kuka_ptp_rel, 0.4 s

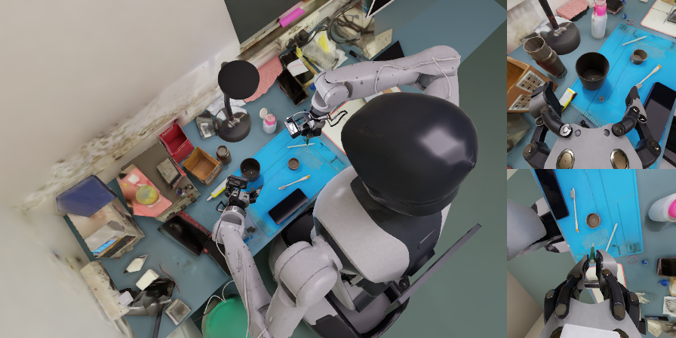R joints 9 -39 -11 -111 7 -14 69, 327 -120 200, -14 32 -94, 94 -27 -23, 12. L joints 105 -57 -87 -112 66 -39 -17, 351 168 118, 54 -71 -46, -79 -61 0, 121. Camera 113 308 1296, 21 -16 -96, -62 -78 -1

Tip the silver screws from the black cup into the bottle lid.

R: PTP_REL {A1 0.62, A2 6.75, A3 -0.69, A4 -2.49, A5 -1.15, A6 -5.80, A7 1.15}
R: GRIP(0.0)
L: PTP_REL {A1 -0.11, A2 1.60, A3 1.04, A4 0.00, A5 -0.74, A6 1.54, A7 0.85}
